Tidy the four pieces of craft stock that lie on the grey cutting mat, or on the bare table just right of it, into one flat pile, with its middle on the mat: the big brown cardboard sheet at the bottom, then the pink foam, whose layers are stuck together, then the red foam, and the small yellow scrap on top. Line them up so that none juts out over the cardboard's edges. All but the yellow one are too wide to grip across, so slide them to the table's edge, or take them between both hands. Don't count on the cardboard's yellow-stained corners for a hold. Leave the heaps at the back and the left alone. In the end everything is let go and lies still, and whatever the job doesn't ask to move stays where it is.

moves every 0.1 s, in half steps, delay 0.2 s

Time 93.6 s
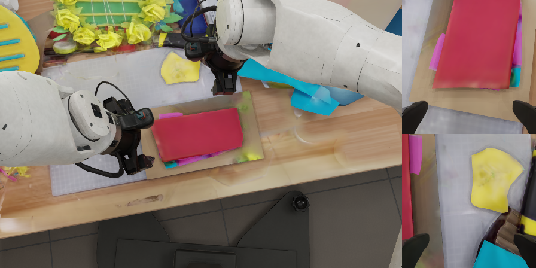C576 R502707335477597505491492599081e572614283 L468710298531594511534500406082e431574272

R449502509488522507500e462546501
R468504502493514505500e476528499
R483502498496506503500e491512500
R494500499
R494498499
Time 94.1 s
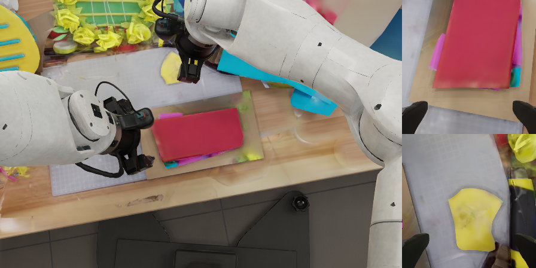C576 R490706339473596503511500599081e562626285 L468710298531594511534500406082e431574272

R496500498
R496500498
R496500498
hold
R495510502501500503492 L496498498
R492520503499500502492 L492496498
R494524504 L492496498
R496524505 L492494498
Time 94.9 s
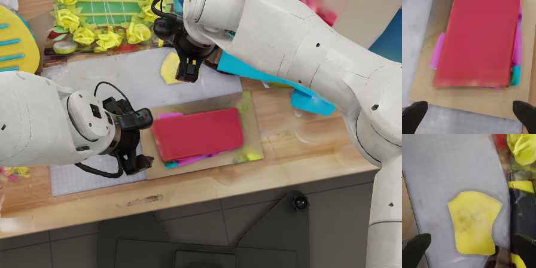C576 R488707339472596503511500599076e561627285 L468710297531595511534500406082e431574271

R497526505 L492494498
R496528505 L491494500
R496528505 L491494500
R497526505 L491494500
R500528504 L492494498
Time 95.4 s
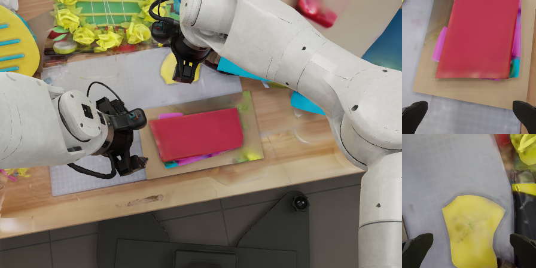C576 R486714340472596502511501599074e556630285 L465708297530595511534500406082e430572270

R501530503 L492494498
R503530499 L492494498
R503528499 L491494500
R502520501 L492496498
R502514501 L492496498
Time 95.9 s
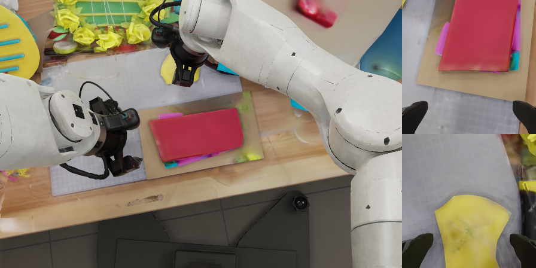C576 R486720341472596503511501599074e553633284 L462707296530595511534500406082e429571268

R502510501 L490494497
R502510501 L491494500
R502506501503500499493 L491494500
R503506499501500498493 L492494498
R503502499500500500483e498490504 L492494498
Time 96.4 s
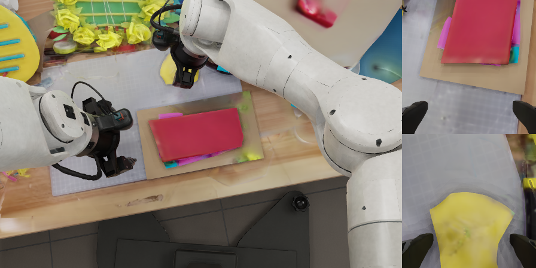C576 R486723341472596503511500599072e552635284 L459706296530595511535500406082e427570267

R502502501500500500486 L492494498
R504500502501500498488 L491494500
R502500501500500500489 L491494500
R500496500500500500489 L491494500
R502492501 L492494498
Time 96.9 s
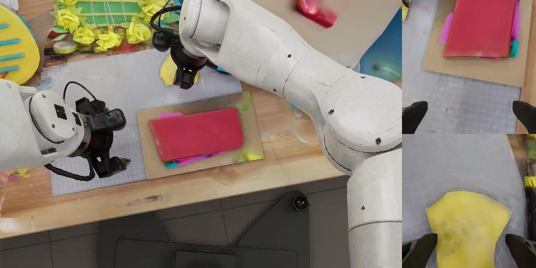C576 R486723341473596503511500599066e552634284 L457705295530595511535500406082e426568265

R502486501 L492496498
R502482501 L494496499
R500482500 L496496500
R499482502 L496496500
R500484500 L496496500
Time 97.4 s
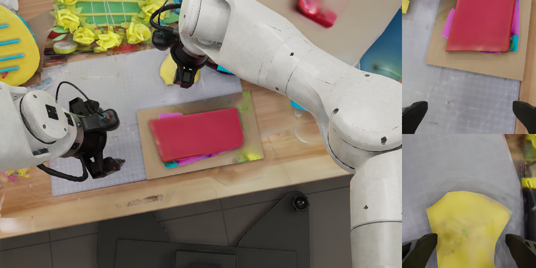C576 R486721341473596503511500599066e553633284 L454703295530595511535500406082e425567264

R499484502 L496496500
R499486502 L498498499
R500488500 L498498499
R500488500 L497498501
R500488500 L497498501
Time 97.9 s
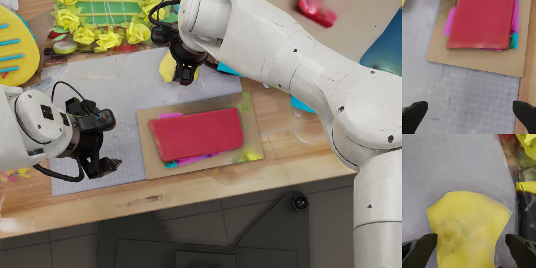C576 R486718341473596503511500599066e554631285 L453703295530595511535500406082e425567263

R500490500 L497498501
R500490500 L497496501
R500490500
R499492502
R500494500 L500498500
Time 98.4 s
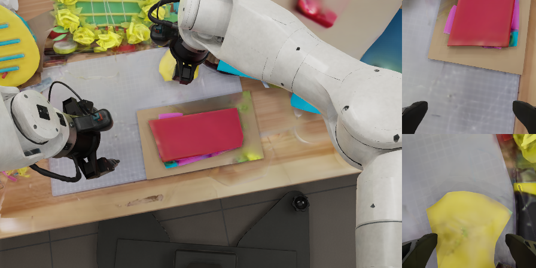C576 R486715340473596503511500599066e555630285 L452702295530595511535500406082e424566262

R500492500 L498498499
R499490502
R501490503 L498498499
R500490500 L497498501
R500490500e501482503 L496498500
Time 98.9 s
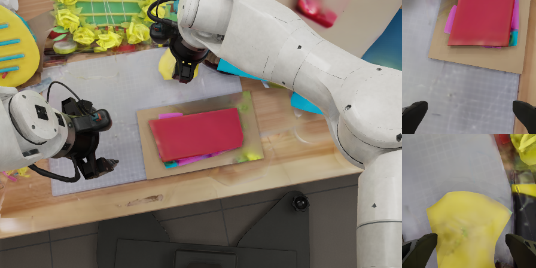C576 R486714341473596503511500599066e555629285 L452702295531595511535500406082e424566262

R500490500e500480504 L496498500
R503496504
hold
hold
hold
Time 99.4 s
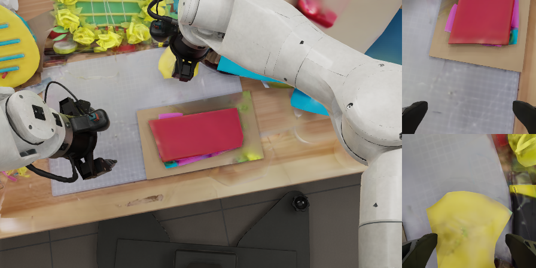C576 R486712341473596503511500599066e556626286 L451702294531595511535500406082e424566262

R498498499e502496501
R495496491504498502490e513488502
R494494475505496503490e527480500
R499496460505494503490e538472499
R505498443505494503490e544466497
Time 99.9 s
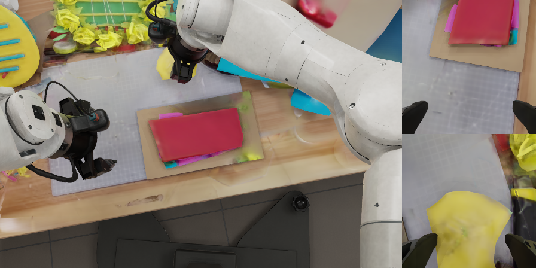C576 R485712339471596505511498599066e557625286 L451702294531595511534500406082e424566262

R516504426e549462495
R526508410e549462490
R534510403497500496490e547462490
R541510402494502495490e544466488
R542510409493504497490e537472487
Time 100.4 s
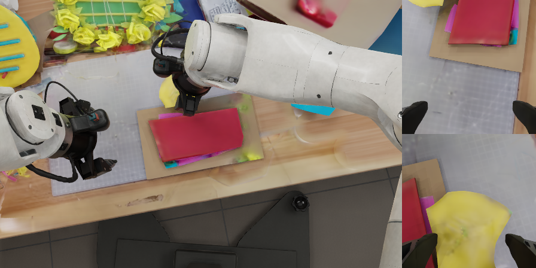C576 R488712322470595507509495599066e568616284 L451701294531595511534500406082e424566262

R537508427493504497490e530478488
R524504454e517486493
R510500483e506494496
R504500497
hold
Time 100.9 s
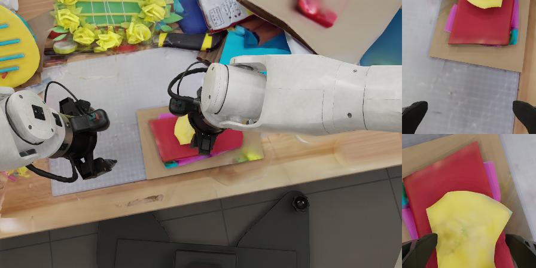C576 R496714304472596503511500599066e576611282 L451701294531595511534500406082e424566262

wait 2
R503504493
R506508487
R505512480
R505512480
R505512480e495492502
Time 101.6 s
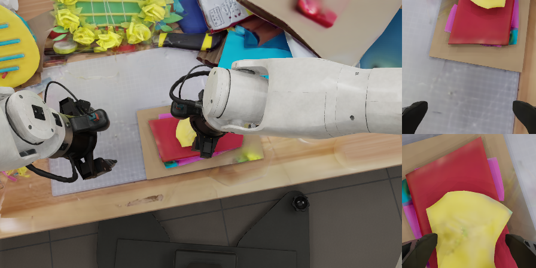C576 R496715303472596504512499599066e576611281 L451701294531595511534500406082e424566262

R504512482e495490502
R504512491
R500514496
R499514497
R501510498
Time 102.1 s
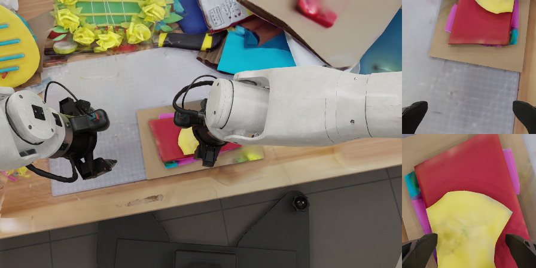C576 R497718300472596503512500599066e576611281 L451701294531594511534500406082e424566262

R501506498500500500507
hold
hold
hold
hold
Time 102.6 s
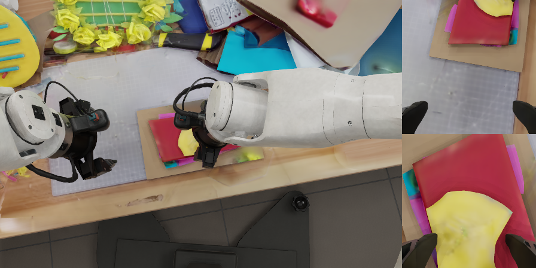C576 R497720299472596503512500599066e576612282 L451701294531594511534500406082e424566262

R500500500500500500514
R500500500500500500506
R500498500500500500506
R500496500e492488503
R500488500500500500508e495482502
R502482501501500498506
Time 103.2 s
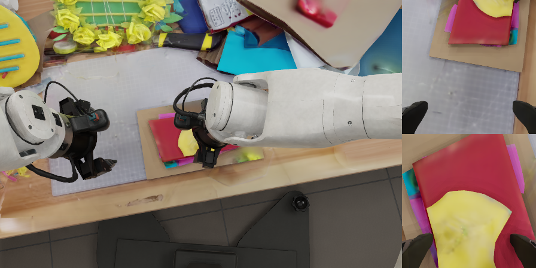C576 R497720299472596503512500599075e576611282 L451701294531594511534500406082e424566262

R502478501
R502474501
R503472499
R503472499
R503472499
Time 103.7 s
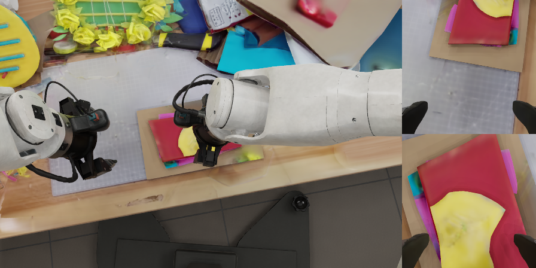C576 R498715300473596504512500599082e576607281 L451701294531594511534500406082e424566262

R504472500
R505472498e503470495
R507472499e501468494
R510474498
R508476497
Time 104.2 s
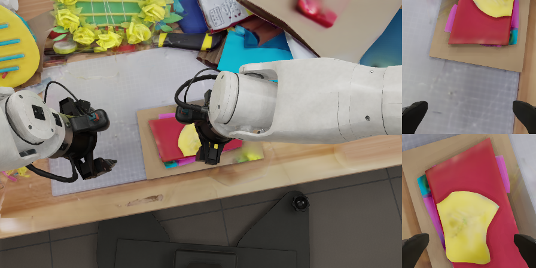C576 R499708300473596504512500599082e578602280 L451701294531594511534500406082e424566262

R510476498
R512474499
R512472497
R512472497e506468487
R507484499e499476493
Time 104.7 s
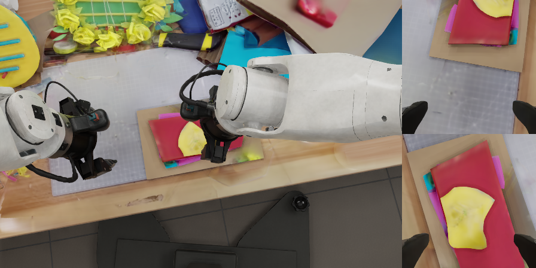C576 R502702299473596504512500599082e581597278 L451701294531594511534500406082e424566262

R503494499
R500500496
hold
hold
hold
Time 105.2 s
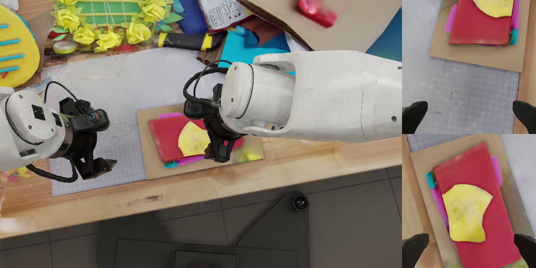C576 R503700299473596504512500599082e581594276 L451701294531594511534500406082e424566262

hold
hold
hold
hold
hold
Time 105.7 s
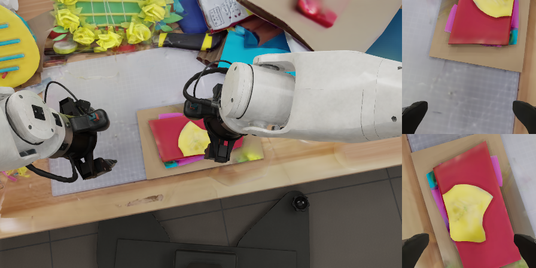C576 R503700299473596504512500599082e581594276 L451701294531594511534500406082e424566262

hold
hold
hold
hold
hold
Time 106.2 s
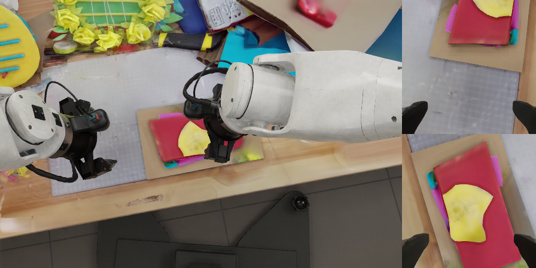C576 R503700299473596504512500599082e581594276 L451701294531594511534500406082e424566262

done
